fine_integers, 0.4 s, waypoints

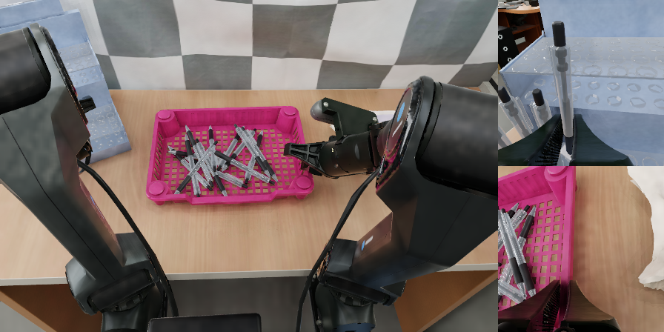R 240 -132 44, 50 34 -80, 4 -93 -37, 7. L 315 360 113, 75 55 -37, 58 -82 -5, 9. Camera -192 1 581, 62 -3 -78, -2 -100 2
23950,-13183,4368,-26655,905,-7222,703,31476,36040,11280,-22336,-6679,-14797,926

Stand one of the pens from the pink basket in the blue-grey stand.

23647,-13086,4076,-26687,915,-6984,108,31135,35917,9247,-22610,-7031,-14814,360
